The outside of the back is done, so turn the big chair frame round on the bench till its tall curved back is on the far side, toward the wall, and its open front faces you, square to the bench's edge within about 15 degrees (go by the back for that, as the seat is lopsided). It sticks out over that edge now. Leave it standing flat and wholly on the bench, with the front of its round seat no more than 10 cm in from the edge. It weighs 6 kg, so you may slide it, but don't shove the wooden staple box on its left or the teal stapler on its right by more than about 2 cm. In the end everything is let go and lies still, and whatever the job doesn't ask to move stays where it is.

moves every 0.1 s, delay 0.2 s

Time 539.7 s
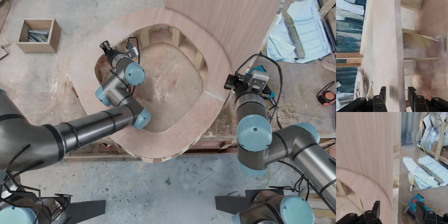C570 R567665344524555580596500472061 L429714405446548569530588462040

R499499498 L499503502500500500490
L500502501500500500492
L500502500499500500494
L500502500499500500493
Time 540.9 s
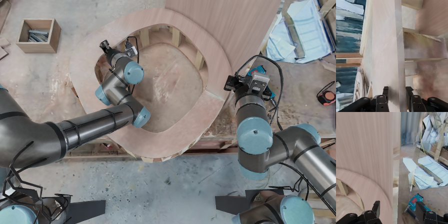C570 R566664342524554581596500472061 L428715407446548569530588462031

L500499499
L500498499
L500497499
L500496499
L500494499
L501493500500500501490
L501492500
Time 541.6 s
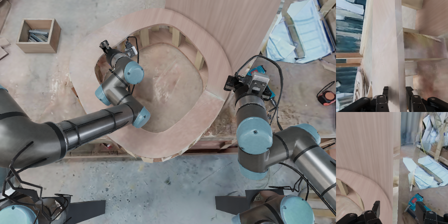C570 R566664342524554581596500472061 L428715407446548569530588462031

L502491500
L502490501
L502490501
L502490501
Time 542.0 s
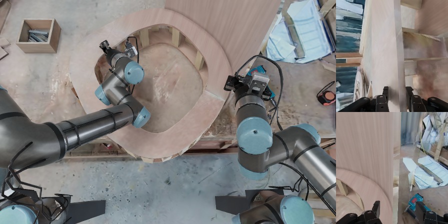C570 R566664342524554581596500472061 L427715406445549568529587461032

L502490502
L502490502
L502491502
L502491502
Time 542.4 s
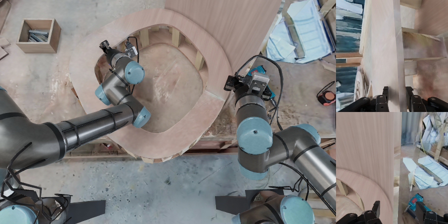C570 R566664342524554581596500472061 L428714406445549568529587461032

L502491502
L502491502
L502491502
L502491502
L502491502
L502491502
L502491502
L501491501
R501499500 L501490500502500501490
R501500500500499500500 L501490497
R502500500 L500490494502499501490
R502501500500497500500 L499490489501498501490
R503501499501497500500 L498490486501497500490
R503501499501496500500 L497490482501496500490
R504502499501496500500 L497490480501496500490
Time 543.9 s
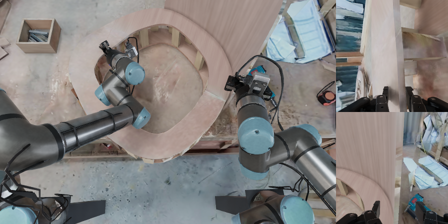C570 R567664342523554581596500473061 L428714405444548568528588461032

R504502499501495500500 L497490478502495500490
R504502499501495500500 L497490477502495500490
R504502500501495500500 L496490477502495501490
R504502500501495500500 L496490477502495501490
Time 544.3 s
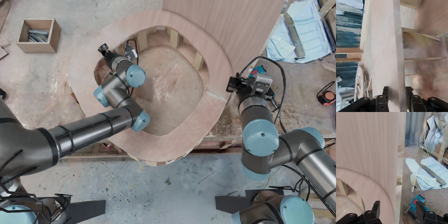C570 R568665342520554582597500476061 L427713400442548566530588462032

R504502500501495500500 L496490477502495501490
R505502500500495500500 L497491477501495501490
R505502500500495500500 L497491477501495500490
R505502500500495500500 L497491477501495500490
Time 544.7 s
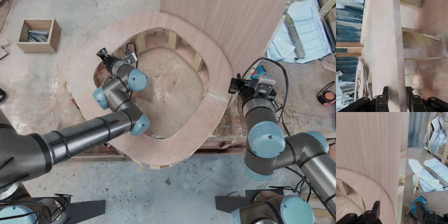C570 R569665342516553583598500481061 L426712394439547563531588464032

R504502500501495500500 L497492476501495500490
R504502500501496500500 L497493476501496500490
R504502499501496500500 L497493476502496500490
R504502499501496500500 L497494476502496500490
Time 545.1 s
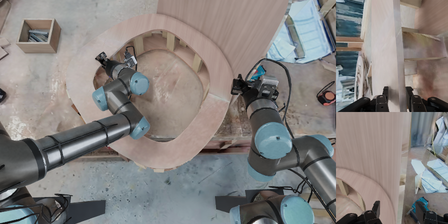C570 R570665342513553584599500484061 L425712389436547561532588465032

R504502500501495500500 L497494476501495500490
R504502500501495500500 L498494477501495500490
R504502500501495500500 L499494477501495500490
R505502500501495500500 L499494477501495500490
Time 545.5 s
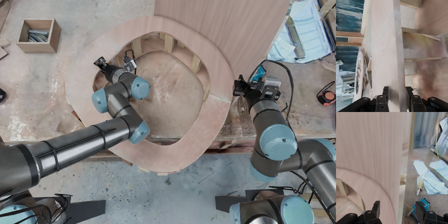C570 R571666342510552585599500488061 L425712382434547558533588467031

R505502500501495500500 L499494476501495500490
R505503500501495500500 L499495476501496500490
R504503500501495500500 L499495476501496500490
R504503500501495500500 L499495476501496500490
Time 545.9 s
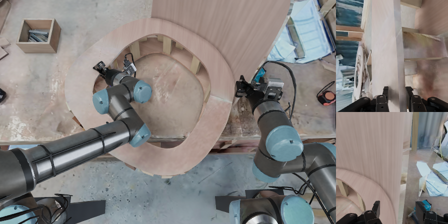C570 R572666342506552585600500493061 L424711376431547555535588468031

R504502500500495500500 L500495476501496500490
R504502500500495500500 L500495476501495500490
R504502501500495500500 L501496476501495500490
R504503501500495500500 L501496476500495500490
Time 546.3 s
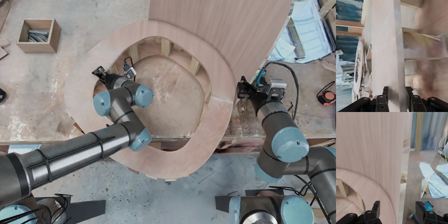C570 R573667342503551586600500497061 L424711371429547553536588470031

R504503501501495500500 L501495476500495500490
R504503500501495500500 L502495476500495500490
R504503500501495500500 L502495476501496500490
R504502500501496500500 L502495477501496500490
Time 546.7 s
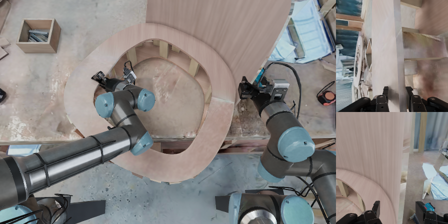C570 R574667342499551586600500501061 L424711365427546550537588471031

R504502500501496500500 L502495477501496500490
R505503501500496500500 L502496476501495500490
R504503501500495500500 L502496477500495500490
R504503501500495500500 L502496478500496500490
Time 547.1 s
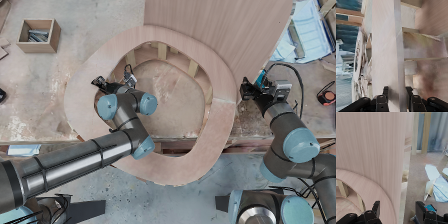C570 R575667342496550586600500505061 L424711359425546548538589473031

R503503500500496500500 L503496481500496500490
R503502500500497500500 L503496484500497499490
R502502500 L502496487
R502502500 L502496491
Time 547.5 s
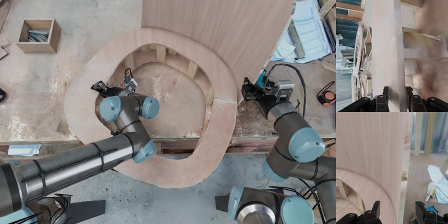C570 R576668342492550586600500509061 L425711353423546544539589474031

R501502500 L500499494
L499504496501500499490
L498507498501500498490
L497508499
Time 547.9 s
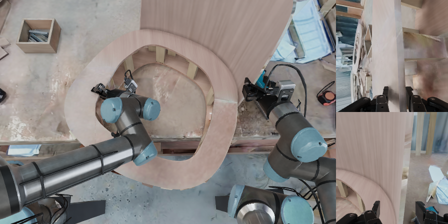C570 R576668342491550586599500510061 L425711350423547543540588475031

L497508500
L498507500
L498506501
L499505501
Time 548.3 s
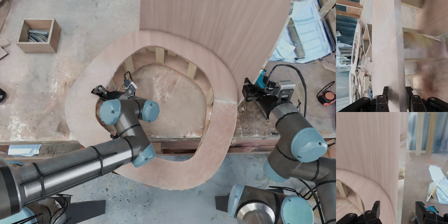C570 R576668342491550586599500510061 L425713349423548543541588476031

L499503501500500499514
hold
hold
hold
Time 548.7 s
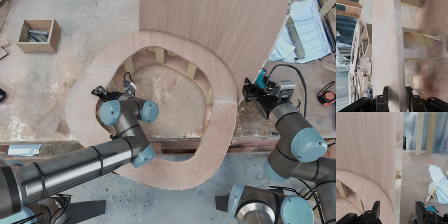C570 R576668342491550586599500510061 L425715349424548543542588476031

L499500500500500500496
L499500500500500500485
L499500500500500500486
L500500500500500500486
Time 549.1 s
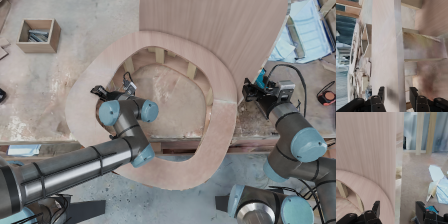C570 R576669342491550586599500510061 L425715350424549543542587476045

hold
L500499499
hold
hold
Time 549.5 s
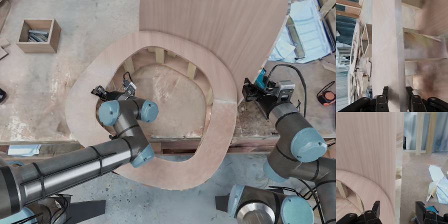C570 R576668342491550586599500510061 L424715350424548543542587476032

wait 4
L500499499500500500512
L500499499500500500512
L500499499500500500512
L500499499500500500512
hold
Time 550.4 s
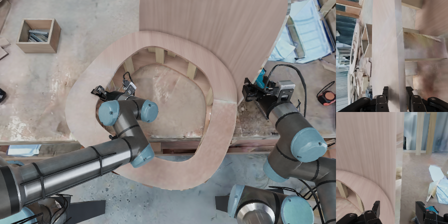C570 R576668342491550586599500510061 L424715350424549543542587476036

hold
hold
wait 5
L500500500500500500511
L500500500500500500511
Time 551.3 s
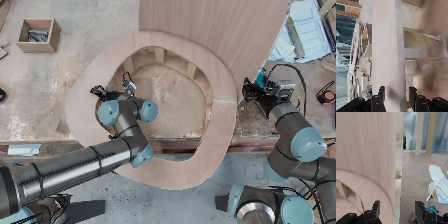C570 R576668342491550586599500510061 L424714349424548543542587476043

L500500500500500500511
L500500500500500500511
hold
hold
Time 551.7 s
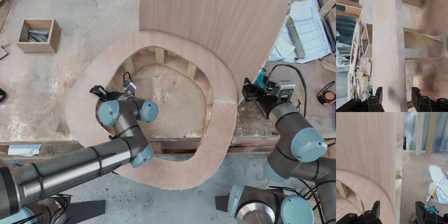C570 R576668342491550586599500510061 L424714349424548543542587476052

hold
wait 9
R500503505500499500483 L504497498
R500507509500500500483 L508494496
R500509511500500500483 L510493495
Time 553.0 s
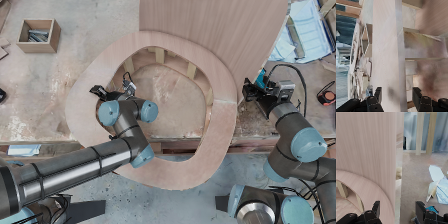C570 R576668342491550586599500510061 L424714349424548543542587476054

R500509512 L513490493
R499509511500500500477 L515488492
R499508511500500500483 L516486492
R499507510500500500483 L517484491
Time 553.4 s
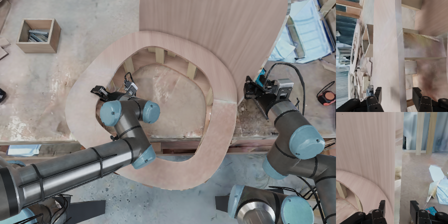C570 R576670345491550586599500510044 L426713348424548543542588476054

R499507510500500500483 L517483491
R499506510501501500494 L517483491
R499505508 L514486492
R499504507 L513485493
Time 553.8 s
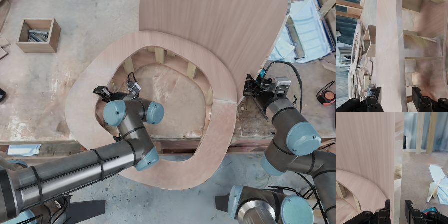C570 R576672347491550586599500510027 L430710346424548543542588476054

R499503505 L512484493
R499503505 L512482494
R499502504 L512480493
R499502504 L512479493
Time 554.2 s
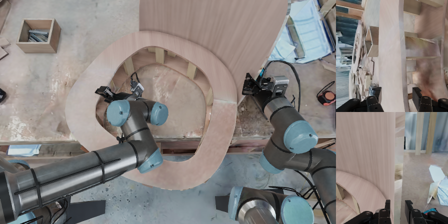C570 R576673349492549587600500510027 L433706344424548543542588476054

R499501504 L512479493
R499501504 L512479493
R499501503500500500494 L510479494
R499501502500500500494 L508478494
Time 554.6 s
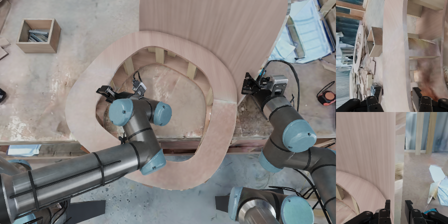C570 R576674350492549587600500509027 L436701343424548543542588476054

R499500501500500500494 L507477495
L506476495
L505475495
L505475495
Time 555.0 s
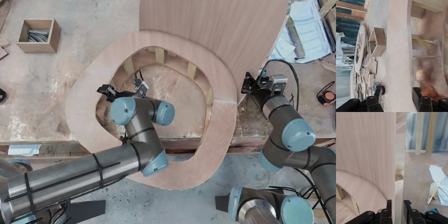C570 R576674350492550586600500509022 L438696341424548543542588476054

L504476495
L503476496500501500505
L501476496500501500505
L499476496500502500505
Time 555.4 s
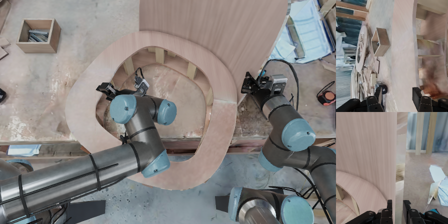C570 R576674350492549587600500509021 L439691340424548543542588476054

L498476496500503500505
L498475496500503500500
L498475496500504500500
L498476497500503500500
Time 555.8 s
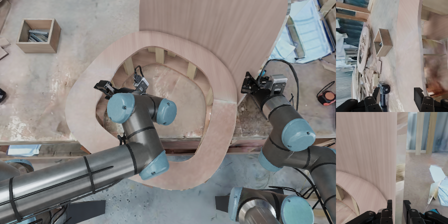C570 R576674350492549587600500509021 L439685339424548544541588475059

R500500500500500500495 L496476497500503500500
R500500500500500500495 L494477497500503500500
R500500500500500500495 L492477496500503500500
L491477496500503500500
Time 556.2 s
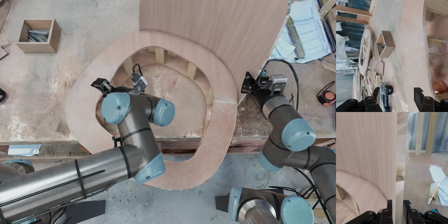C570 R576674350492549587600500509021 L438679338426548546541588474059

L490477496500503500500
L490478496500503500500
L490479496500503500500
L488480495500503500500
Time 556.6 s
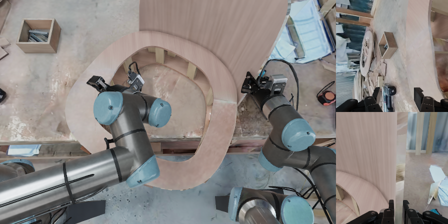C570 R576674350492549587600500509016 L436673337427548548540588473059

L487481495500503500500
L485481495500503500500
L485482495500503500500
L484482495500503500500
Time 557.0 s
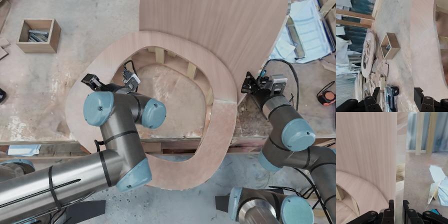C570 R576674350492549587600500509016 L433669336428548550540588472059

L484482494500503500500
L484483495500503500500
R500500500500500500495 L483484494
R500500500500500500495 L482485494500503500500
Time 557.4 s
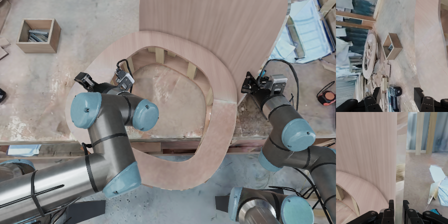C570 R576674350492549587600500509016 L429664335429548552539588471059

R500500500500500500495 L482486494
L481487494500503500500
L480487493
L480488493500503500500
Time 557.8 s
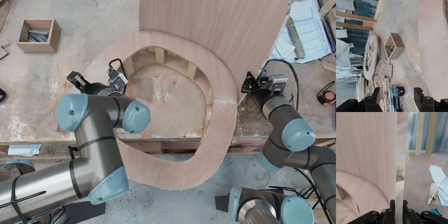C570 R576674350492549587600500509012 L426661334430548553538588471059

L481488493
L480489493
L480490493500502500500
L479491493
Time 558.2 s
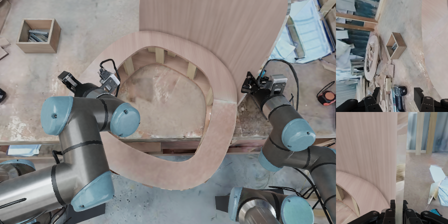C570 R576674350492549587600500510012 L421658332432548555538588470059

L478492493499502500500
L478492493499502501500
L478492492499503501500
L478493493
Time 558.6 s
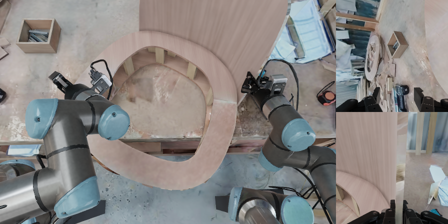C570 R576674350492549587600500510012 L416655331433548556538587469059

R501500500500500500488 L478494492
R501499500500500500488 L478495492500502500500
R500499500500500500488 L478496492
R500500500 L478496492
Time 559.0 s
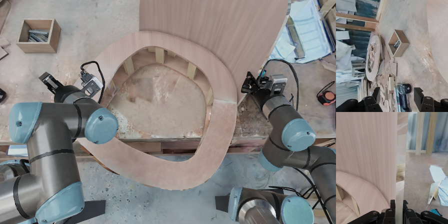C570 R576674350492549587600500510012 L410653329433548557536587468059

L477496492500502500500
L477496492
L478496492
R500499500 L478497492500502500500
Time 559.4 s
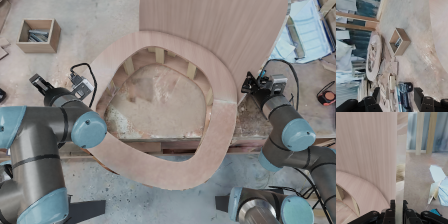C570 R576674350492549587600500510012 L405652327434549558536587468059

L478498491
L477499491
R500498500 L477500491500502500500
L477500491
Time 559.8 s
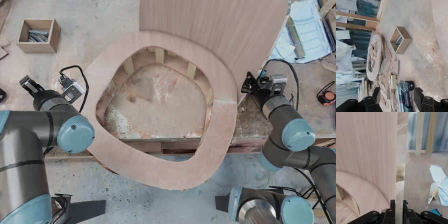C570 R576674350492549587600500510012 L399651325435549559536587467059

R500498500 L477500491
R500498500 L478500492
R500497500 L478500491500502500500
R500497500 L478500491
